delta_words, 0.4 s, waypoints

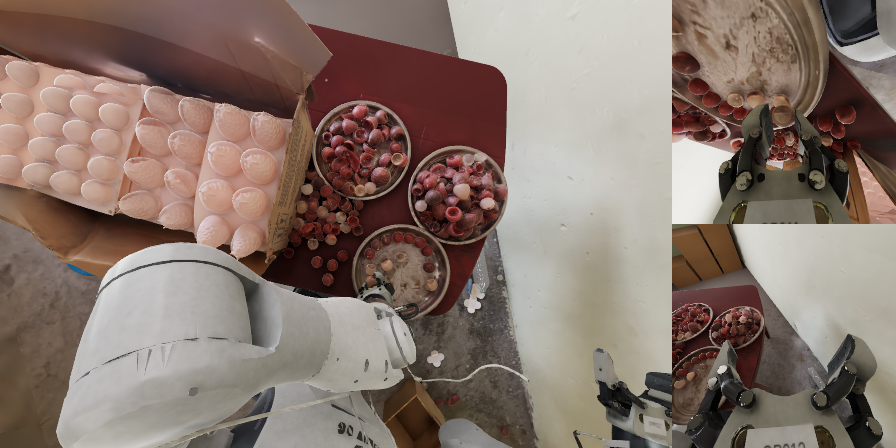R 501 407 -237, 28 29 91, 95 2 -30, 126. L 94 638 -178, 10 98 14, -89 15 -43, 29. Camera 704, 0 100 -4, 100 0 0

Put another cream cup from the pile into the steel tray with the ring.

L right 5 down 20 near 15 tipnear 1 close 5
